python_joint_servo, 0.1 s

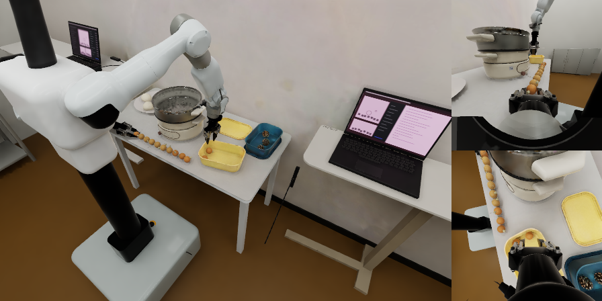R joints 53 69 -140 85 86 -7 -31, 497 -221 96, 1 17 -99, 98 -21 -3, 44. L joints 64 -44 -12 -63 -30 -31 66, 358 253 20, 32 -89 -31, -94 -34 0, 38. Camera -252 -836 913, 61 42 -68, 57 -82 0
right.servo_j([0.920, 1.204, -2.447, 1.481, 1.499, -0.123, -0.536])
right.gripper.move(0.044)
left.servo_j([1.114, -0.761, -0.218, -1.102, -0.516, -0.538, 1.158])
left.gripper.move(0.038)

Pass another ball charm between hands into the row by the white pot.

right.servo_j([0.835, 1.225, -2.437, 1.440, 1.474, -0.089, -0.507])
right.gripper.move(0.045)
left.servo_j([1.114, -0.761, -0.217, -1.099, -0.519, -0.538, 1.153])
left.gripper.move(0.058)
